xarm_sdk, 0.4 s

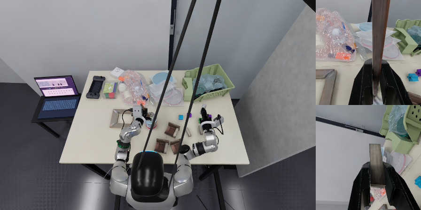R 390 -285 238, 100 2 -8, -8 -29 -95, 17. L 424 49 197, 93 -26 -28, -19 -95 24, 7. Camera -97 -40 1034, 55 1 -84, 0 -100 -1
right.set_servo_cartesian([389.6, -285.0, 238.2, -95.0, -16.6, -87.6])
right.set_gripper_position(178)
left.set_servo_cartesian([424.4, 48.7, 196.7, 139.4, -68.3, 27.3])
left.set_gripper_position(77)

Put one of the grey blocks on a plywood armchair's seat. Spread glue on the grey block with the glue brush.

right.set_servo_cartesian([368.1, -285.9, 245.4, -92.3, -33.3, -92.3])
right.set_gripper_position(0)
left.set_servo_cartesian([427.0, 44.7, 164.5, 138.3, -69.7, 28.5])
left.set_gripper_position(0)
